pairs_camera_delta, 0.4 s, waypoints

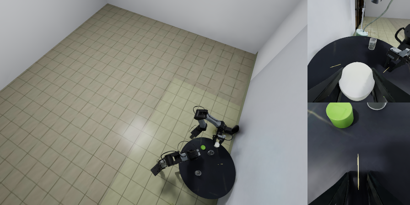R 444 570 1569, 58 19 79, 34 83 -44, 34. L 640 428 1448, -29 94 -17, -95 -27 12, 48. Camera 2056, 0 -47 -88

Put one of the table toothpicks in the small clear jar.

R: position x=+0 y=-1 z=-2 grip=-34 | L: rotation rx=-0.1 ry=+0.1 rz=-0.6 grip=-10
